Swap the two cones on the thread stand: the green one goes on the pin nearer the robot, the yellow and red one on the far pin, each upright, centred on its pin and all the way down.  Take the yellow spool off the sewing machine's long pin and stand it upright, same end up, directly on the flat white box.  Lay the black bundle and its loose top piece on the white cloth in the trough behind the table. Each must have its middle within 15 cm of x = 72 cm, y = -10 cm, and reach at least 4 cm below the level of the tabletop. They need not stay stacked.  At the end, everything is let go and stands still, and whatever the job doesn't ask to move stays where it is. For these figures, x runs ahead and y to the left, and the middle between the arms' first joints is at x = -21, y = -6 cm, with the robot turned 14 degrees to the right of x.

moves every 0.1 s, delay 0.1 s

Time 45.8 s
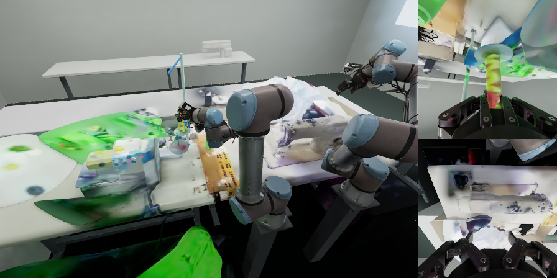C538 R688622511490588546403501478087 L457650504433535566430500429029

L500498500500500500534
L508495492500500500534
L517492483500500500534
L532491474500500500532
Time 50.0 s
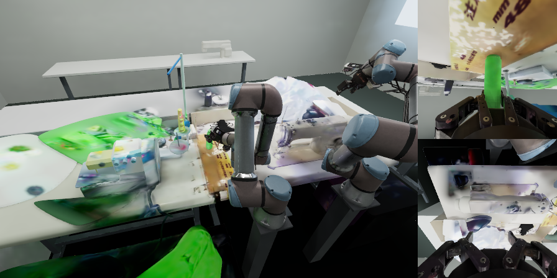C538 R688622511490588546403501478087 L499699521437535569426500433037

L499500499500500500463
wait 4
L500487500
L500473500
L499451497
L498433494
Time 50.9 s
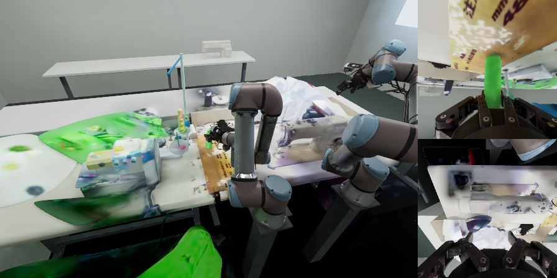C538 R688622511490588546403501478087 L498697521437535569426500433037

L494417484500502500490
L490406475
L486399466500504500490
L484395460500505500490
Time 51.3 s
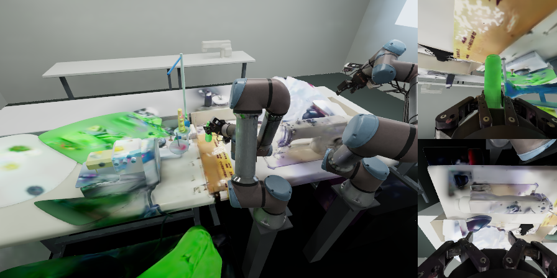C538 R688622511490588546403501478087 L497678518438535570425500433037

L480395455501506500490
L478395452501506500490
L470402445501506500490
L463407440501506500490
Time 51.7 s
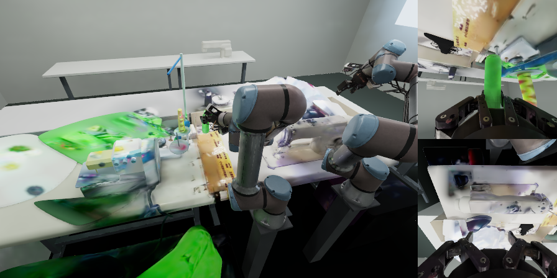C538 R688622511490588546403501478087 L492654508441535573422500437037

L452419433500507500490
L444430427500507500490
L436441423500507501490
L431449420500507501490
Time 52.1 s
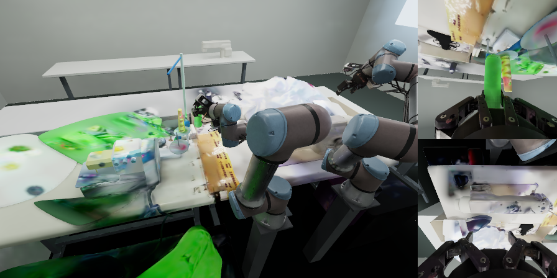C538 R688622511490588546403501478087 L481634493445535576419500441037

L431462426501506501490
L433473432501505501490
L446488447501503500490
L458500461
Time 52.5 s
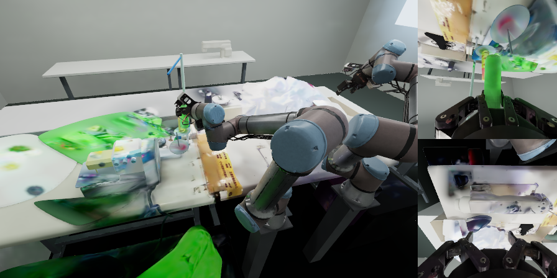C538 R688622511490588546403501478087 L464625476449535578416500445037

L473503476
L484504486
L492502493
L496500497
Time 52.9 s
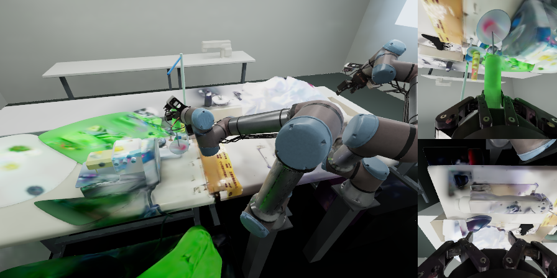C538 R688622511490588546403501478087 L457625469450535579416500446037

L498499499
L499498500
hold
hold
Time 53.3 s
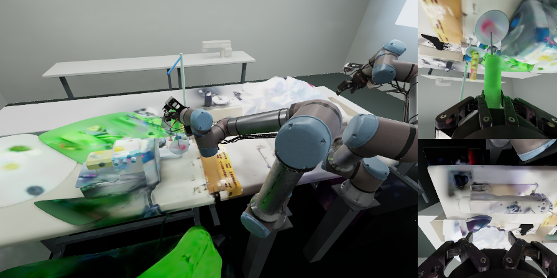C538 R688622511490588546403501478087 L456626468450535579416500446037

hold
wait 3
L500506501
L500512502
L500522502
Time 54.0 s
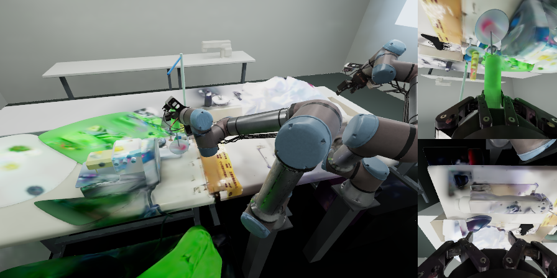C538 R688622511490588546403501478087 L456625468450534579416500446037

L501532502
L501547501
L501559500
L501561500
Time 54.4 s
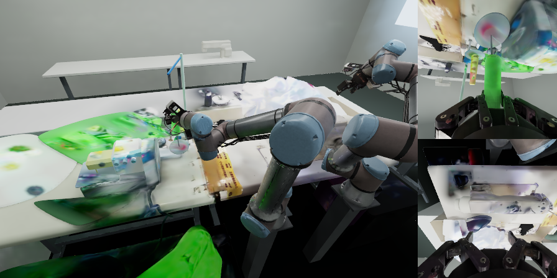C538 R688622511490588546403501478087 L456632469450534579416500446037

L501558500
L501549500
L501541500
L501528500
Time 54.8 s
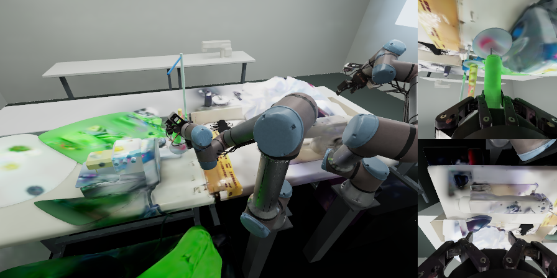C538 R688622511490588546403501478087 L456645469450534579416500446037

L501519500
L501511499
L501507500
L501504500
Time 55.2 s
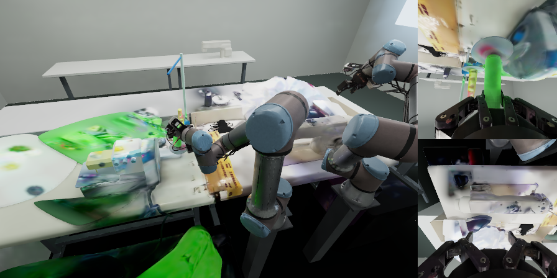C538 R688622511490588546403501478087 L456650469450534579416500446037

L501503500
L501502500
hold
hold
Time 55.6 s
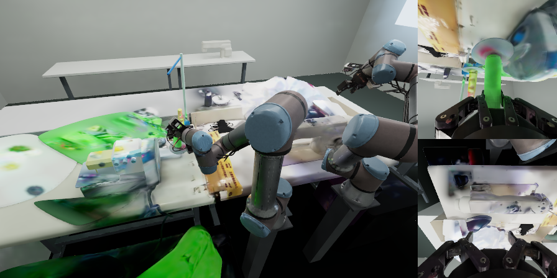C538 R688622511490588546403501478087 L456651469450534579416500446037

hold
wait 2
L499499500500500500526
L499499500500500500526
L506495489500500500526
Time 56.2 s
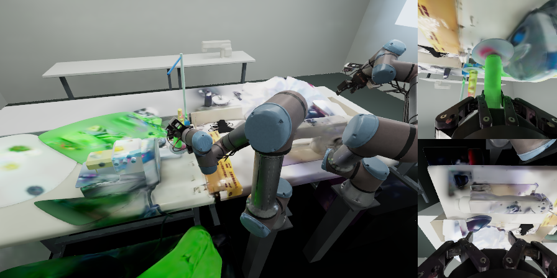C538 R688622511490588546403501478087 L456651469450535579416500446037

L513491479500500500526
L522485464500500501525
L529482453500500501510
L529482454
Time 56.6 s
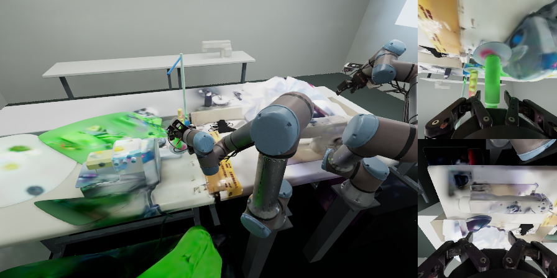C538 R688622511490588546403501478087 L458649465450535579416500446063

L526484458
L519489470
L512493481
L507496489
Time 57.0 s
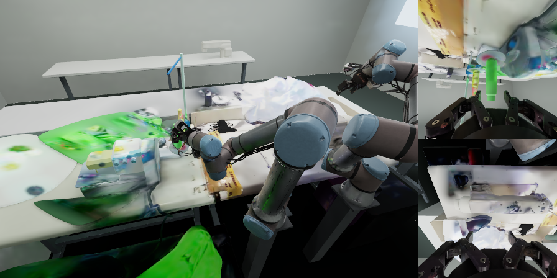C538 R688622511490588546403501478087 L464645455450534579416500446063

L504498495
L502499497
hold
hold
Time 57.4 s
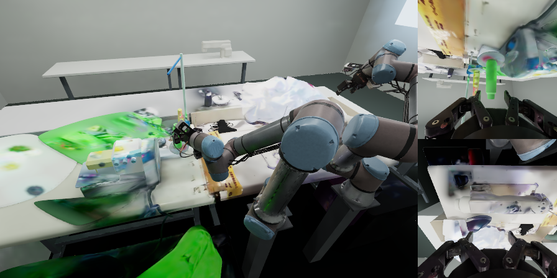C538 R688622511490588546403501478087 L466645453450534579416500446063

hold
hold
hold
hold
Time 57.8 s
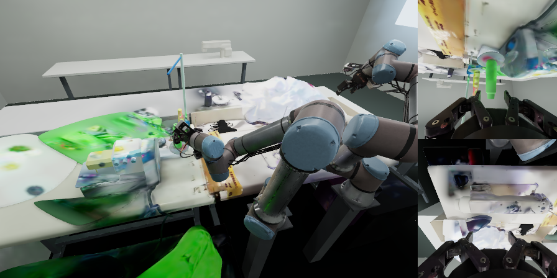C538 R688622511490588546403501478087 L466645452449534579416500446063

hold
hold
hold
hold
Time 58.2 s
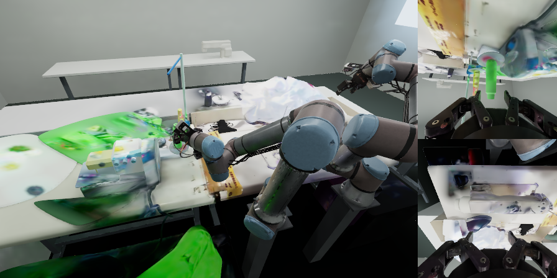C538 R688622511490588546403501478087 L466645452449534579416500446063

hold
hold
hold
hold
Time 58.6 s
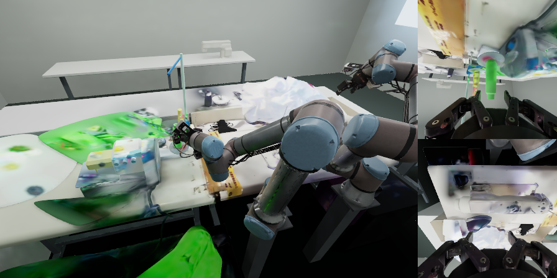C538 R688622511490588546403501478087 L466645453449534579416500446063

done
